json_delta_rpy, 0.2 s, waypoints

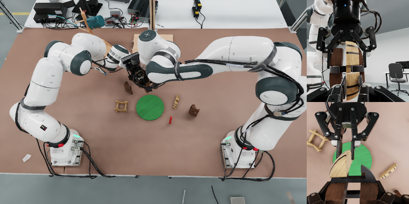R 256 4 266, 0 -1 -100, 51 -86 1, 83. L 296 46 239, -83 -46 31, -49 87 -1, 24. Camera -281 -27 1123, 44 2 -90, 2 -100 -1

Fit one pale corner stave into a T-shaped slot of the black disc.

{"right": {"position": {"x": 3.3, "y": 1.7, "z": 1.1}, "rotation": {"roll": 0.6, "pitch": -0.3, "yaw": 0.0}, "grip": 0.49}, "left": {"position": {"x": 5.9, "y": 2.5, "z": -0.9}, "rotation": {"roll": -0.5, "pitch": 0.4, "yaw": -0.2}, "grip": 0.00}}
